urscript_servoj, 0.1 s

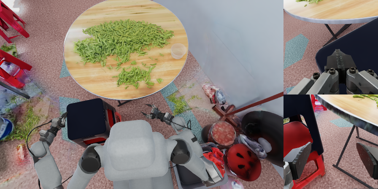R joints -98 53 32 125 15 -9 -36, 330 -71 746, 55 74 -38, 81 -58 6, 71. L joints 117 -55 -89 -108 -38 10 52, 325 499 830, 85 -28 -45, -36 -92 -11, 0. Camera -6 -40 1935, 36 -2 -93, -9 -100 -1
servoj([-1.7129, 0.9292, 0.5521, 2.1865, 0.2667, -0.1630, -0.6198]) # right
rq_move(75) # right
servoj([2.0477, -0.9519, -1.5455, -1.8927, -0.6647, 0.1830, 0.9069]) # left
rq_move(255) # left

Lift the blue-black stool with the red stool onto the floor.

servoj([-1.6536, 0.9245, 0.4762, 2.1595, 0.2345, -0.1709, -0.6377]) # right
rq_move(78) # right
servoj([2.0614, -0.9347, -1.5566, -1.8568, -0.6526, 0.1685, 0.9331]) # left
